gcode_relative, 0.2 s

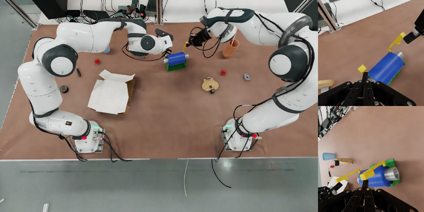R 567 -192 201, 11 63 -77, -10 -76 -64, 1. L 535 -33 195, 53 -29 -80, -50 -86 -2, 0. Camera -151 9 1051, 30 1 -95, -1 -100 -1

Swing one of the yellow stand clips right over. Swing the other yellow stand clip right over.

T1 G91 G1 X22.8 Y5.9 Z-0.4 A-3.3 B0.6 C0.1 S1.3
T2 G91 G1 X23.6 Y4.3 Z-0.1 A1.1 B2.1 C-0.2 S0.0
